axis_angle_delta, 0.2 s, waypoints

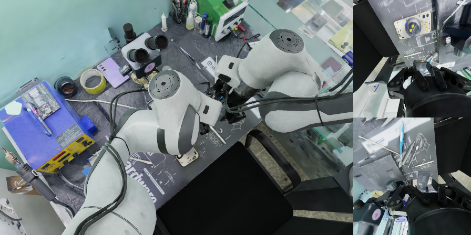R 470 -131 167, 7 26 -96, -97 23 -1, 67. L 478 -75 149, -9 -33 -94, 97 -23 -2, 41. Camera 305 140 937, 27 -17 -95, -54 -84 0

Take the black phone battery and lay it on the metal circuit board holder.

right position: -0.2 -0.5 -1.0; rotation: -0.57 0.81 0.13 1.3; gripper: 6.6
left position: 0.3 0.1 0.5; rotation: -0.59 -0.80 0.04 0.8; gripper: 0.1
